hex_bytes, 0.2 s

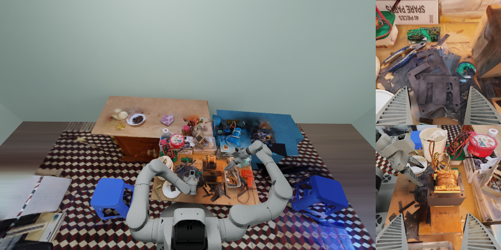R 333 1162 573, -57 82 4, 8 1 100, 119. L 55 1367 514, 2 86 51, 100 1 -7, 114. Camera 1460, 1 76 65, 100 -2 0

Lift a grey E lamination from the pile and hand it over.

80080080080080080001F7897F68B684882F81F0B5
